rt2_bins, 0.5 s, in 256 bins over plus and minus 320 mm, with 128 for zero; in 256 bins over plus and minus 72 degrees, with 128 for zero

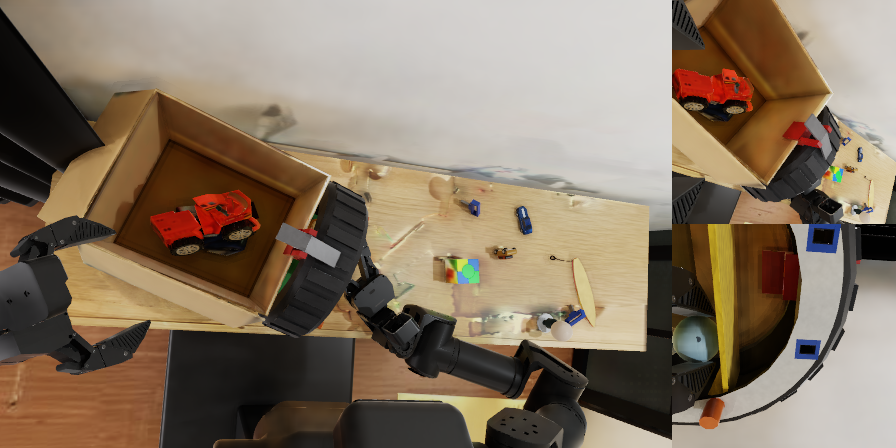R 343 9 180, 73 66 13, 67 -74 2, 44. L 249 302 394, 28 -57 -77, -90 -44 0, 108. Camera 277 230 1019, 9 -27 -96, 8 -96 28

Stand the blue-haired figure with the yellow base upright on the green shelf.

0 129 129 126 128 128 128 255 128 128 128 128 128 128 1
